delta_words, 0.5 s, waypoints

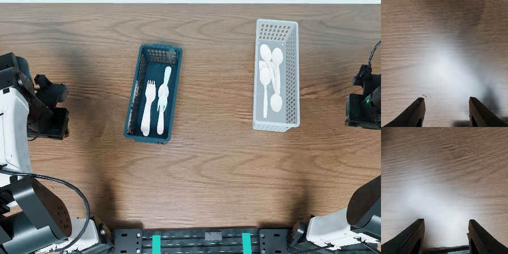R 404 739 266, 6 100 1, 99 -6 -16, 38. L -327 752 246, 1 100 -1, 100 -1 -9, 39. Camera 909, 0 95 33, 100 0 0

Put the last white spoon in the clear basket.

R right 14 down 16 near 39 tipnear 2 ccw 4 tipleft 4 open 1 L right 0 tipaway 0 close 1
